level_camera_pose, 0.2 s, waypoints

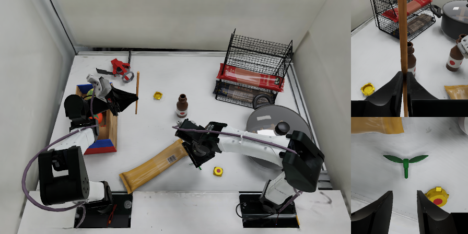R 99 886 304, -11 98 18, 85 0 52, 29. L -144 706 479, 91 -9 40, 40 0 -92, 6. Camera 951, 1 87 49, 100 -1 0
R525721326489598518585500552029 L464676370591491540540500408006

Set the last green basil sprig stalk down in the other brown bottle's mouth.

R525723326489598518585500552030 L464676370591491540540500408000
